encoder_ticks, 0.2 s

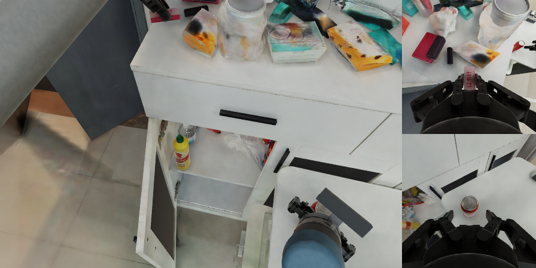R joints -174 -103 149 -166 -114 35, 368 -234 439, 50 -36 -79, -58 -82 1, 85. L joints -190 -67 60 -99 -113 53, 707 218 693, 18 -43 -89, -92 -39 0, 28. Camera 153 3 1044, 54 12 -84, 22 -98 0
73,873,3748,156,748,2446,85,-117,1282,2734,923,762,2656,28

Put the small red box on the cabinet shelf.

73,873,3748,156,748,2446,85,-116,1281,2732,924,761,2657,0
